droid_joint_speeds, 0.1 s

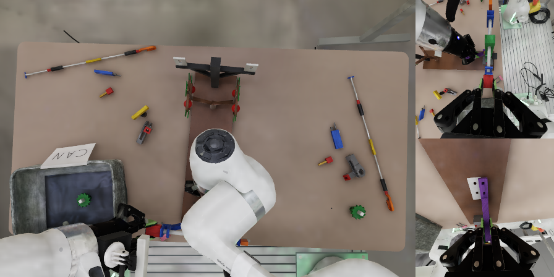R joints 16 13 30 -116 13 111 48, 312 3 69, -41 4 -91, -10 -100 1, 16. L joints -48 -46 15 -154 -17 122 71, 266 140 221, -8 -48 -87, -99 12 2, 26. Camera 455 -8 852, 2 2 -100, -1 -100 -2

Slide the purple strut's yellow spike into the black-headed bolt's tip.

[-0.01, -0.02, 0.03, -0.03, -0.01, 0.03, 0.02, 1.00, 0.00, 0.00, 0.00, 0.00, 0.00, 0.00, 0.00, 0.99]
